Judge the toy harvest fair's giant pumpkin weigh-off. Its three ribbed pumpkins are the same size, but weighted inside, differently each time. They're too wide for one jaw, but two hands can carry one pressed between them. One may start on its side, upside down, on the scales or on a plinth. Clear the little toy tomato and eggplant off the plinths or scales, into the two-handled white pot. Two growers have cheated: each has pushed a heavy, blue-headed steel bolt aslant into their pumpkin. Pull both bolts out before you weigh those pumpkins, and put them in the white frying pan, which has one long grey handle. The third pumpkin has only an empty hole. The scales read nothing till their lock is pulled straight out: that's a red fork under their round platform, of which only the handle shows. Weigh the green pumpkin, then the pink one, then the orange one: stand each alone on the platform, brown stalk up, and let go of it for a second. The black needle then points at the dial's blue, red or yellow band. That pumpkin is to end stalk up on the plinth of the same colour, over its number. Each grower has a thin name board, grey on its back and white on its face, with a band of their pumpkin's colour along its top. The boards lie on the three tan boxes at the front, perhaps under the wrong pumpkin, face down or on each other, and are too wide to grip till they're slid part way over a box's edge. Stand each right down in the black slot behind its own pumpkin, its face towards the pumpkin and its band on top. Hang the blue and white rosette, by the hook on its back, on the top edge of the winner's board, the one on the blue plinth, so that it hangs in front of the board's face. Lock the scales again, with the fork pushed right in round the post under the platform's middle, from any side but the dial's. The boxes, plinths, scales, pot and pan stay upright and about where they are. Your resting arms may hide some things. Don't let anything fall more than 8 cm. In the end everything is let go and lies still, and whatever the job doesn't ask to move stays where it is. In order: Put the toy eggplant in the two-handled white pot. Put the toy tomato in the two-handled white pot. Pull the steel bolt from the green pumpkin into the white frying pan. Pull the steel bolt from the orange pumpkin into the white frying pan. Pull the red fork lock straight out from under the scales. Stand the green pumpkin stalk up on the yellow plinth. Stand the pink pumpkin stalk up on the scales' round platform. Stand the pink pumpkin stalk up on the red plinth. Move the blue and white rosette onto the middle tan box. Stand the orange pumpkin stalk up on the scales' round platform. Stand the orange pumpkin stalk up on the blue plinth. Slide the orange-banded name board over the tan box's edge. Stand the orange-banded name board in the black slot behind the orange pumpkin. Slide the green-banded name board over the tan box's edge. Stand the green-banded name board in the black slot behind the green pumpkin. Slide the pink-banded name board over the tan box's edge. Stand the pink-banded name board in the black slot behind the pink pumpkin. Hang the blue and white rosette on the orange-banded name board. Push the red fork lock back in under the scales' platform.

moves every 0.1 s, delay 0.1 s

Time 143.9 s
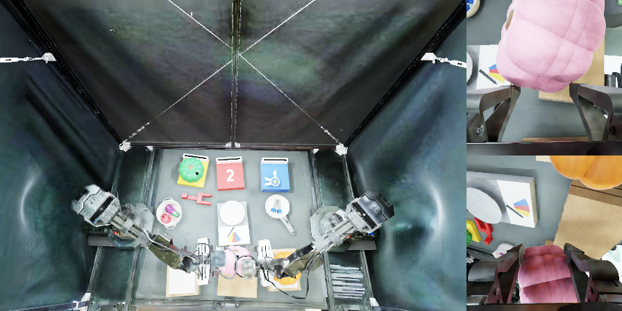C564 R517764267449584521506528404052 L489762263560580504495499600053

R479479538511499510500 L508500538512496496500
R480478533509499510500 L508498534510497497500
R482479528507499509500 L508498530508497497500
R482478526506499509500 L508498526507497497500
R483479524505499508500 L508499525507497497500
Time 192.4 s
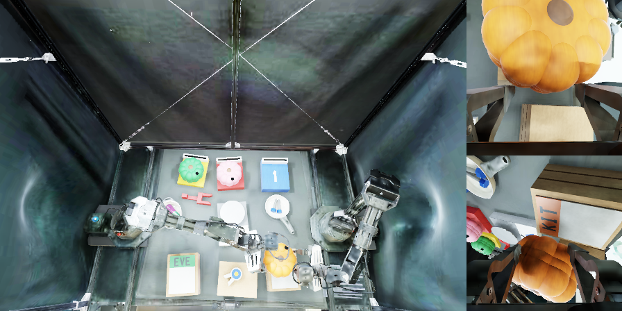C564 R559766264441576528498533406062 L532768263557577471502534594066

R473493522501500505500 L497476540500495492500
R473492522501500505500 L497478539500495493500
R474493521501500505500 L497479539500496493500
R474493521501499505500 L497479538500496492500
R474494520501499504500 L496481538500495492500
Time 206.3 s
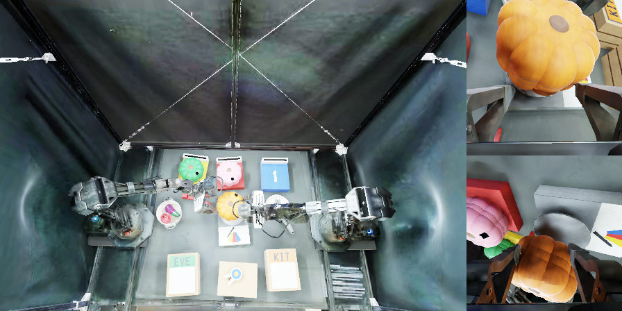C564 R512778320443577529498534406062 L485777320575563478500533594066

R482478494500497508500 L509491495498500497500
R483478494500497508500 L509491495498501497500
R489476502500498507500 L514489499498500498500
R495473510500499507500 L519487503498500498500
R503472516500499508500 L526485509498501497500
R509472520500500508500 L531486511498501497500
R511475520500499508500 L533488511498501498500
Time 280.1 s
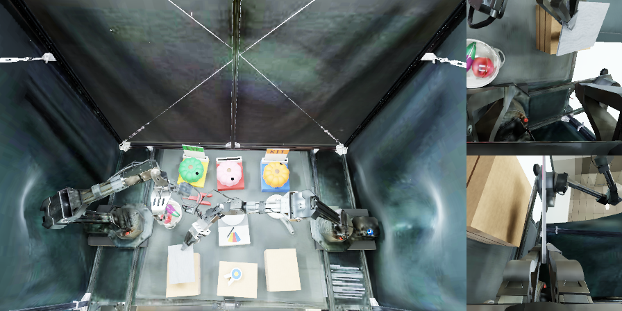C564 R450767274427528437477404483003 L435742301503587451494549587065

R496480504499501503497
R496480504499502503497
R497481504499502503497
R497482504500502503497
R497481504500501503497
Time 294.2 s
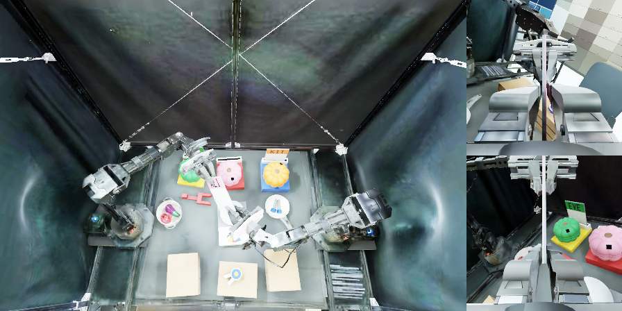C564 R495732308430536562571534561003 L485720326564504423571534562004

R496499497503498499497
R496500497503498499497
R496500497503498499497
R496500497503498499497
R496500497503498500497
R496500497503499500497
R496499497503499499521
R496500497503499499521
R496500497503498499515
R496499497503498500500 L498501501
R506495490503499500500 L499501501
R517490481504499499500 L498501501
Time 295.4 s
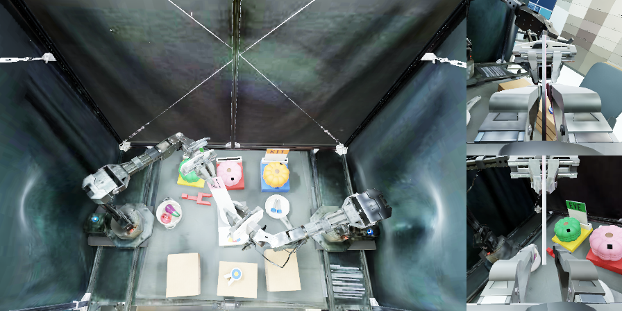C564 R495732308430536561571534561023 L485720326564504423571533562004

R524486474503499499500 L498502501
R526485473503498499500 L498502501
R527491484495505502500 L501505514505495507497
R527496494486511504500 L502506526511490513498
R531499502477518506500 L505510545516484519498
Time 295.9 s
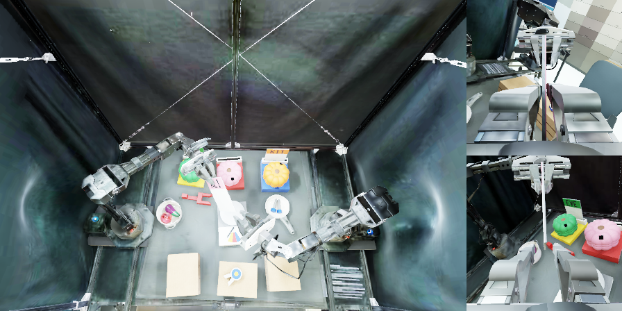C564 R506728300432539562573539557023 L485721327566509425569535564004

R535499503472522508500 L507514559520480522497
R537496502469524510500 L509520569521479523497
R537496501468524510500 L510526574521479523497
R537497501468524509500 L511530575520480523498
R537498502468524509500 L510529575520480522498
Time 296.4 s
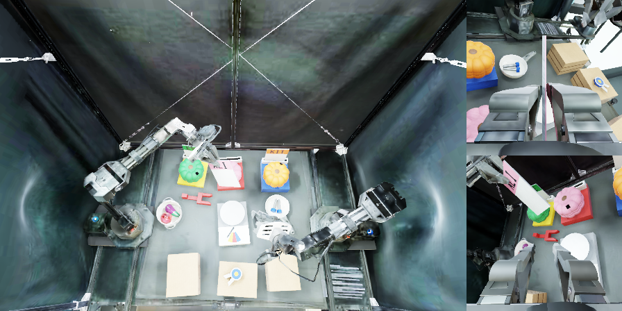C564 R522729301448560560577564504023 L489728350573550453537530588004

R532497503472522508500 L510529570520481521498
R527497504475519507500 L510528566520481520497
R514497503486511504500 L511531555518483518498
R504497501495505502500 L511532548516485516498
R498498501 L509530536513488512497
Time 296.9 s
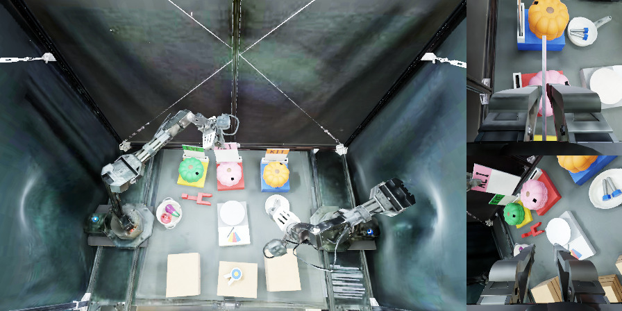C564 R536728302456576548565564459023 L493741377560579489504511599004

R496499501 L508529526511491509498
R495498501 L506524517508494505498
R495498500 L503522512506495503498
R496498501 L499518508503496502498
R495498500 L498514506502497501498
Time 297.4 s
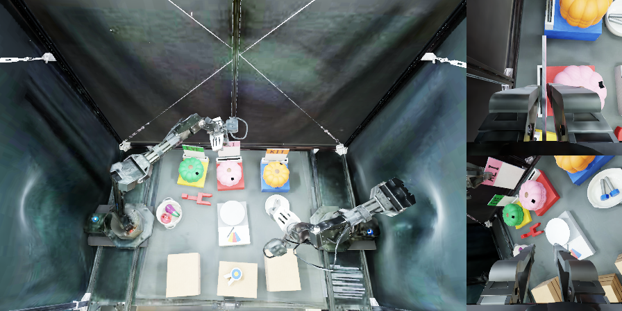C564 R536728302456576548565564458023 L497752384553585504495498600004

R495498500 L498513505
R495499501 L499513505500498502498
R495498501 L499512505
R496499501 L499514505499499503497
R495498500 L499515506499499503497
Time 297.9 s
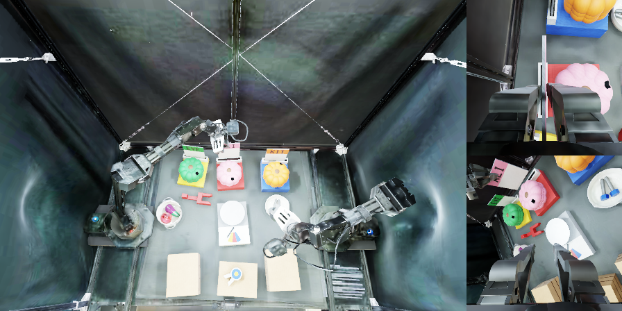C564 R536728302456576548565564458023 L497757385552585504493499600004

R495498500 L500515505499499503497
R496498501 L499508505
R496498501 L499504506
R495499501 L499501505
R495498501 L499501505
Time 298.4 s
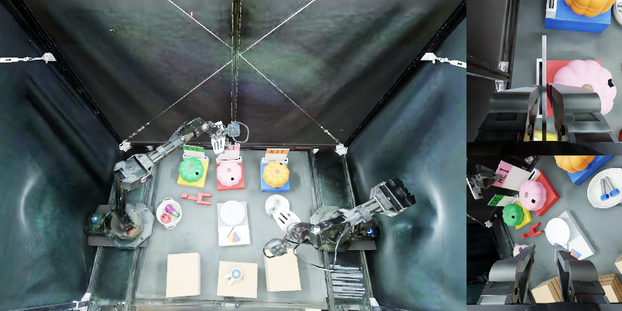C564 R536728302456576548565564458023 L497761385550587503493501600004

R495498500 L499501505
R495498501 L499501505
R495498501 L499501505
R495498501 L499501505
R495499501 L499501505
R495498500 L499500506
R496499500 L499500505
R496499500 L500499503
R496499501 L500498503
R496499501 L500498503
R496499500 L500498503
R496499500 L500498503
R496499500 L500498503
R496499500
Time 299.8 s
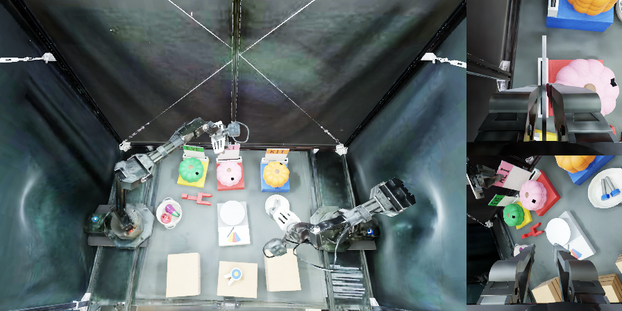C564 R536728302456576548565564458023 L497761385549587503493500600004

R496499501
R496499501
R497499500
R497499501
R496499501
R496499501
R496499500
R497499500 L500501500
R496499500 L500502501
R496499501 L502502501
R496499500 L502503501
R497499501 L501502500
R496499501
R497499501 L501502499
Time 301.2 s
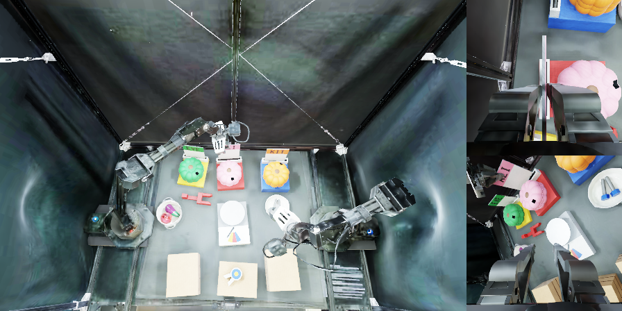C564 R536728302456576548565564458023 L497762386549587504493500600004

R497499500 L500504500
R497499500 L500507499
R497499501 L500509498
R496499501 L499511497
R496499501 L499511497
R496499500 L499511497
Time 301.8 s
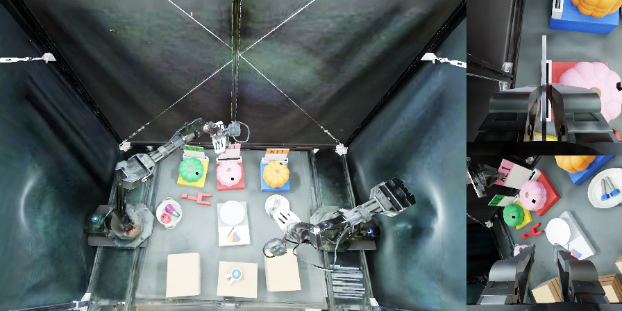C564 R536728302456576548565564458023 L498763387550586505492499600004

R497499500 L499513496
R497499500 L499513496
R496499500 L498514497
R496499501 L500500500500500500497
R496499500 L500500500
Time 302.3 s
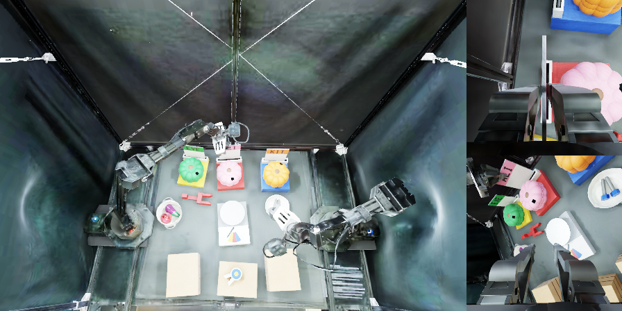C564 R536728302456576548565564458023 L498764387551586505491499600004

R496499500
R496499501
R496499501
R497499501 L499495500
R496499500 L499489500
R496499500 L500485499
R496499501 L500485498
R496499501 L499491497500501500497
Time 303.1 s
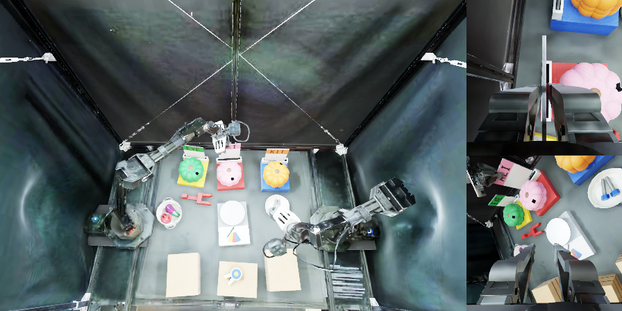C564 R536728302456576548565564458023 L498761387550586505491499600004

R496499501 L499497496499502501497
R496499500 L499499496
R496499500 L500503496
R496499500 L500503496
R496499501 L500502496
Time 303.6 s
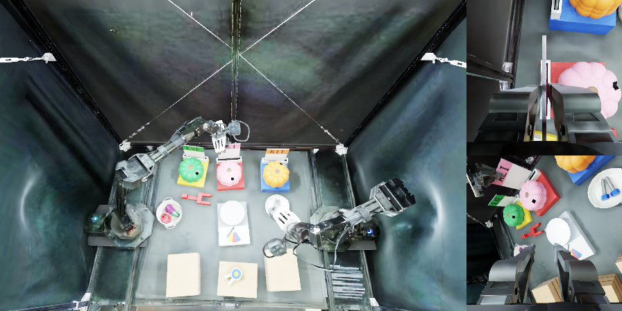C564 R536728302456576548565564458023 L498761386550587504492500600004

R496499501 L500501496
R497499500 L500502495
R496499500 L500501495
R496499500 L500500496
R496499500 L500499496
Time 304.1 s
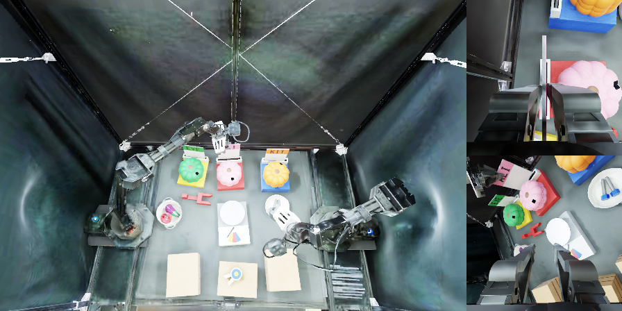C564 R536728302456576548565564458023 L497762386549587504492500600004

R496499501 L500498496
R496499501 L500498496
R496499500 L501498497
R497499500 L501498497
R496499500 L501498497
R496499501 L501498497
R497499501 L501498497
R497499500 L501498497
R497499500 L500498497
R496499501 L500498497
R496499501 L500498497
R496499500 L501497497
R496499500 L500498497
R496499500 L500497498
R496499500 L500497498
R496499500 L500497498
R496499500 L501497497
R496499501 L500497498
R496499501 L500496498
R496499501 L501497498
R496499500 L501498498
R496499500 L502498499
R496499500 L502499498
R496499501 L502499498
R497499501 L502499498
R497499501 L502501498
R496499500 L502504498
R496499500 L501505498
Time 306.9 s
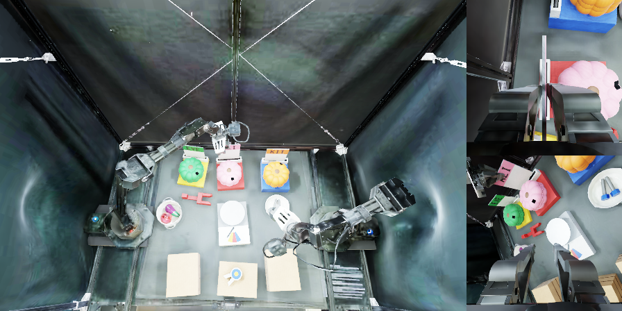C564 R536728302456576548565564458023 L498762386550587504492500600004

R497499500 L500507498
R496499501 L501509497
R496499500 L501508497
R496499500 L502509498
R496499501 L501510498
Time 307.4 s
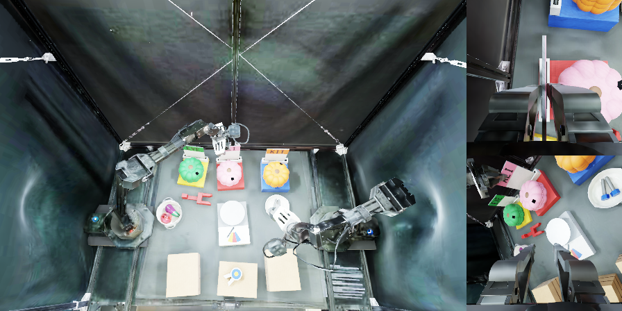C564 R536728302456576548565564458023 L498765386550587504492500600004

R496499501 L500509499
R497499500 L500510499
R497499500 L501511498
R496499500 L501511498
R497499501 L501512498
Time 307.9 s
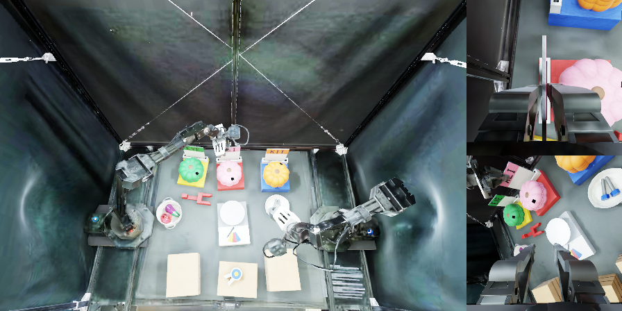C564 R536728302456576548565564458023 L498768386550586504493499600004

R497499500 L500514499
R496499500 L500513498
R496499501 L501513498
R496499500 L501514498
R496499500 L500513498
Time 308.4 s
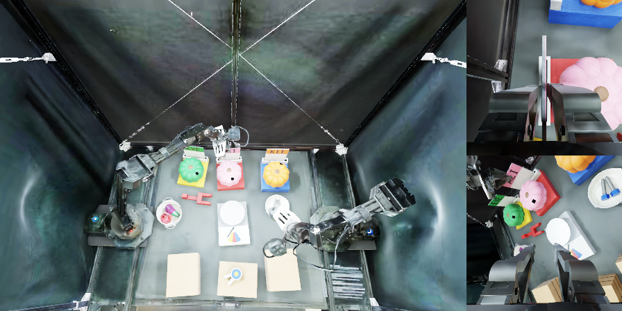C564 R536728302456576548565564458023 L498770386550586505493499600004

R496499500 L500500500500500500497
R497499500
R496499501
R496499501
R496499500 L500501500500500500517
R496499500 L501501499500500500517
R496499500 L501500499500500500512
